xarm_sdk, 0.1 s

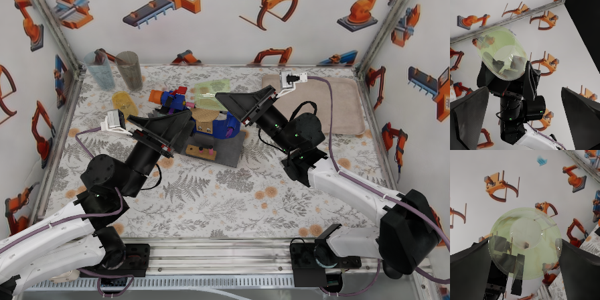R 284 -7 396, 59 72 37, 60 -9 -80, 74. L 212 77 403, 82 -49 31, -35 1 94, 87. Camera -172 7 954, 49 -2 -87, -1 -100 2
right.set_servo_cartesian([283.5, -7.1, 395.7, -65.4, -28.6, -52.1])
right.set_gripper_position(658)
left.set_servo_cartesian([212.3, 77.4, 402.9, 71.9, -9.5, 62.2])
left.set_gripper_position(779)

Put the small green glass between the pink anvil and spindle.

right.set_servo_cartesian([260.7, -11.8, 414.9, -59.9, -26.7, -52.1])
right.set_gripper_position(288)
left.set_servo_cartesian([212.4, 77.4, 403.0, 71.9, -9.5, 62.2])
left.set_gripper_position(784)
